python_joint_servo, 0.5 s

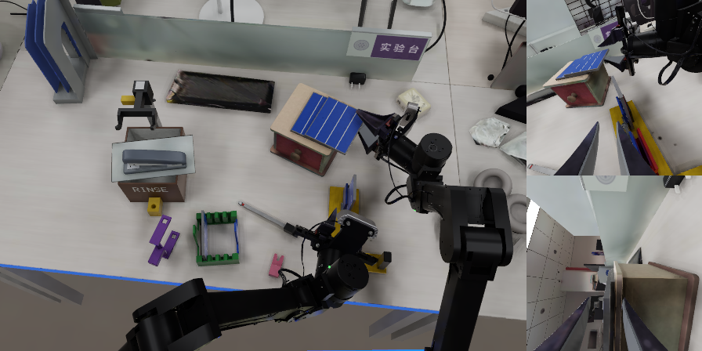R joints -4 130 69 63 -49 91, 555 -217 118, 72 69 0, -1 1 -100, 40. L joints -68 126 78 24 -52 -1, 326 -155 108, 93 -24 -26, -32 -90 -29, 21. Camera 1 0 953, 44 0 -90, -1 -100 -1
right.servo_j([-0.078, 2.268, 1.207, 1.094, -0.851, 1.591])
right.gripper.move(0.040)
left.servo_j([-1.183, 2.192, 1.368, 0.426, -0.904, -0.023])
left.gripper.move(0.021)

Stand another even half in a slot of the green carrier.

left.servo_j([-1.209, 2.298, 1.542, 0.357, -1.021, -0.255])
